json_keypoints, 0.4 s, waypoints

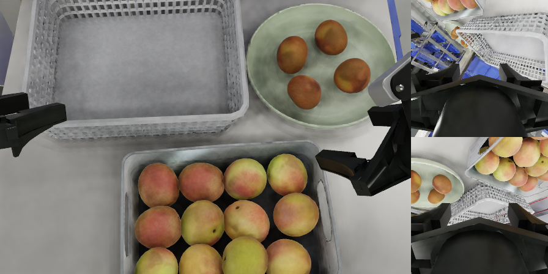R 301 -152 164, 43 55 -71, -69 72 13, 78. L 325 202 187, 53 -69 -49, 48 72 -49, 65. Camera 3 1 726, 47 2 -88, 1 -100 -2
{"right": {"points": [248.5, -217.3, 249.3, 334.3, -186.7, 157.0, 266.9, -116.3, 170.1]}, "left": {"points": [260.9, 285.1, 246.1, 345.4, 233.2, 166.3, 304.2, 171.5, 208.1]}}

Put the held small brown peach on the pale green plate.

{"right": {"points": [239.1, -213.3, 249.5, 322.7, -180.4, 155.8, 256.0, -108.9, 174.2]}, "left": {"points": [260.7, 284.9, 246.2, 345.5, 233.4, 166.2, 304.0, 171.2, 208.3]}}
